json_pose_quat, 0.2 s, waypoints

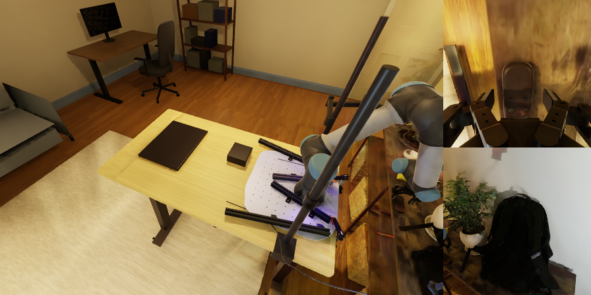R 506 271 338, 3 -9 -100, 99 -11 4, 67. Camera -168 -718 1351, -29 66 -69, 92 40 0
{"arm": {"position": [0.506, 0.271, 0.338], "rotation": [0.040, 0.745, 0.665, -0.019], "gripper": 0.067}}

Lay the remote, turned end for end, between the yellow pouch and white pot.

{"arm": {"position": [0.505, 0.275, 0.331], "rotation": [0.070, 0.740, 0.664, -0.082]}}
